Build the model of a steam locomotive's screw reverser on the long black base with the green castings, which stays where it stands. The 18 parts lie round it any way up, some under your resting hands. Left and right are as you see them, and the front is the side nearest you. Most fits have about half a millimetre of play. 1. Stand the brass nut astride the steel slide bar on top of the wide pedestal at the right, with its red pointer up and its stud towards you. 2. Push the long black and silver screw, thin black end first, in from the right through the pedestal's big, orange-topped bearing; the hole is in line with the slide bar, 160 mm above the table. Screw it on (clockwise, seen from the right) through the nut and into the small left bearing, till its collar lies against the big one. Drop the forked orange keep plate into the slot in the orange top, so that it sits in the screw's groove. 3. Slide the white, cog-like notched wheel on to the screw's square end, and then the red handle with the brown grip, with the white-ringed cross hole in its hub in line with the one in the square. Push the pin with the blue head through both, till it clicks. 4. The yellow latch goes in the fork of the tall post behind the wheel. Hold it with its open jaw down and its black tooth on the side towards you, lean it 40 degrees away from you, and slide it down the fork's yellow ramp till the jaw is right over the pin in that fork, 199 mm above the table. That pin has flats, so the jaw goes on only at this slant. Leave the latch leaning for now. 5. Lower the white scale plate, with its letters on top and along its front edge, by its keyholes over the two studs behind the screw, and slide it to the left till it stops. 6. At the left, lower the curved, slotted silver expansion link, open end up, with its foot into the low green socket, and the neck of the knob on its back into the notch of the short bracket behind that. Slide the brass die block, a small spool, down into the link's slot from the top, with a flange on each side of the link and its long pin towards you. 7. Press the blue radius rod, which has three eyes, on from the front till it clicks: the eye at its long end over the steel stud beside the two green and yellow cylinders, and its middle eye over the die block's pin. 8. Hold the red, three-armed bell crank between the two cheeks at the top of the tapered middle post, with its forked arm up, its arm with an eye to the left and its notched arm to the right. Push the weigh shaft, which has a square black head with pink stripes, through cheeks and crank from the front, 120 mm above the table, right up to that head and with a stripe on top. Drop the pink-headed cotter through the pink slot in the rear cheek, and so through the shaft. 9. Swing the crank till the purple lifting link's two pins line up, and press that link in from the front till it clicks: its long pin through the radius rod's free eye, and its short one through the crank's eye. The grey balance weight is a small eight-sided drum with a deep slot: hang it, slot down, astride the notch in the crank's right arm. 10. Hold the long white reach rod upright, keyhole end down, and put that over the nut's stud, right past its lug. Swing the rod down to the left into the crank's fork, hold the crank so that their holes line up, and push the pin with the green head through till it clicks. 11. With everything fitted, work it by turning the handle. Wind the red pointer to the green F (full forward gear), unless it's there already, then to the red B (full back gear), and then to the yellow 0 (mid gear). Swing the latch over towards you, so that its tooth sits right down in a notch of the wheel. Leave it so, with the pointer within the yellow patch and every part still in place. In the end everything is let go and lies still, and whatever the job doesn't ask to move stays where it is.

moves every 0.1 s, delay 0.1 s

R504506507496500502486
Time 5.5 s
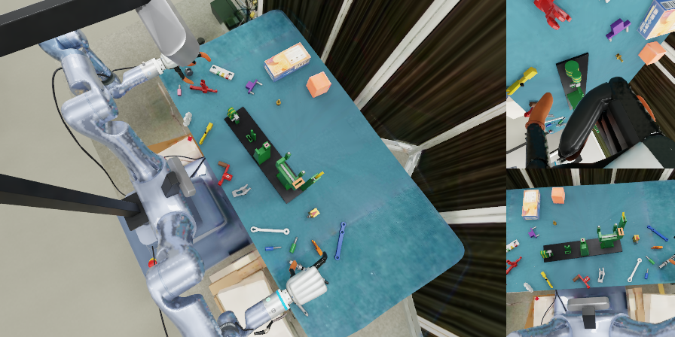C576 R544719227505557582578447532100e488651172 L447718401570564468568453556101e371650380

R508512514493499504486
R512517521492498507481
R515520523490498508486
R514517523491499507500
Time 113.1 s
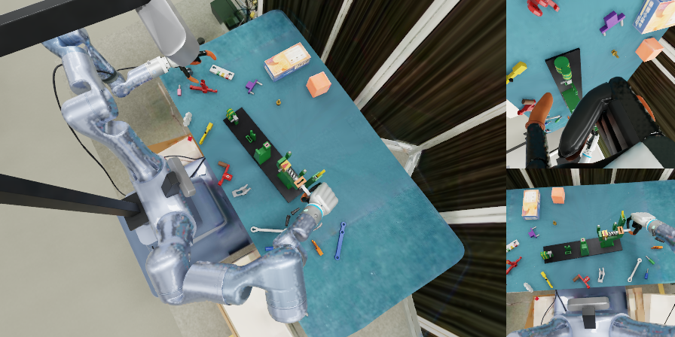C576 R547725283448570549579517559012e512615227 L453715400570564468568453556101e373647381

R496501499488499515493
R496501499487499516493
R495501499487499516493
R495502499488500516493
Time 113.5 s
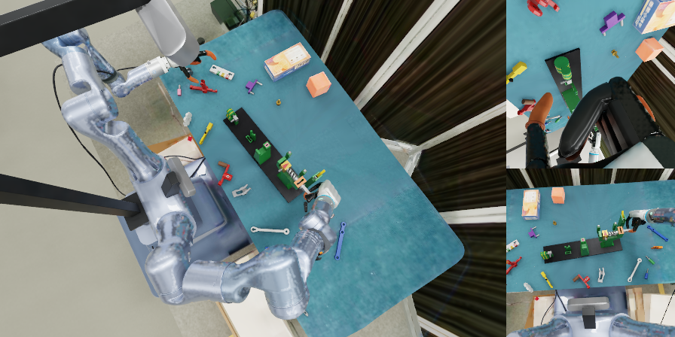C576 R547724283433564537572543554012e512614228 L453715400570564468568453556101e373647381

R495502499493500510493
R495502499498500504493
R496501499
R496501499
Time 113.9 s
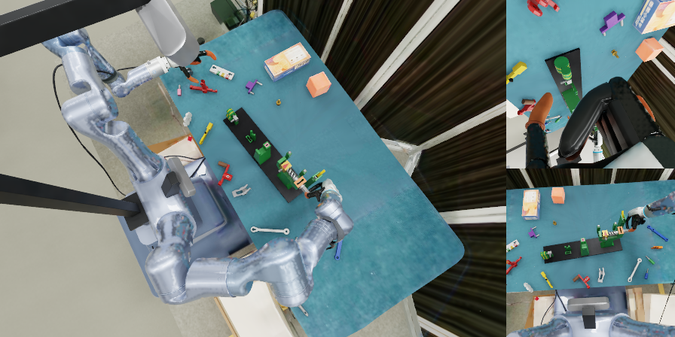C576 R547725283427560533567555550012e514619231 L453715400570564468568453556101e373647381

R496501499
R496501499
R496501499
R496501499
R497501499
R497501499500500501518
R497501499500500501518
R497501499499500501509
hold
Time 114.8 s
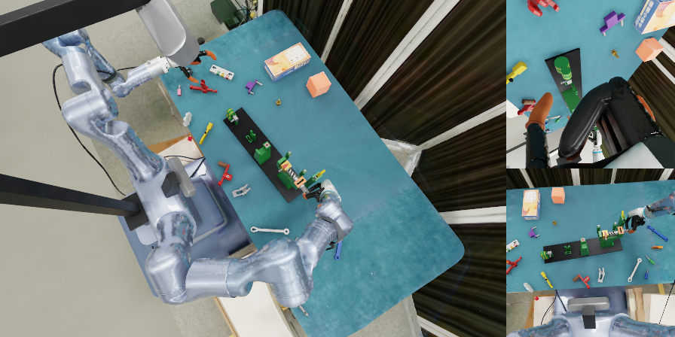C576 R546725282426559532566556550018e514619231 L453715400570564468568453556101e373647381

R502500501
R503499501
R503499501
R503499501
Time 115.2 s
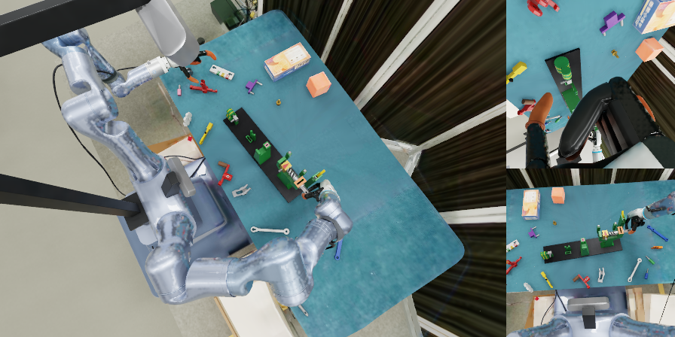C576 R545725282425558532566557550019e514619231 L453715400570564468568453556101e373647381

R503499501
R503499502
R503499502
R503499502
R503499501
R503499501
R503499501
R503499501
R503499501
R502499501
R502499501
R502499501
R502499501
R502499501
R502499501
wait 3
R503499500506500493500
R505497500511500486500
R504498497512500484500
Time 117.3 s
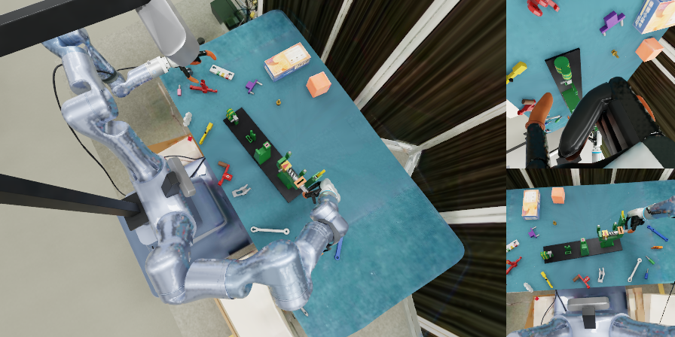C576 R546725283430562535569549553019e513617230 L453715400570564468568453556101e373647381

R503499498512500484500
R500499500512500484500
R501498500512500484500e500501512
R501499500512501484500e506512509
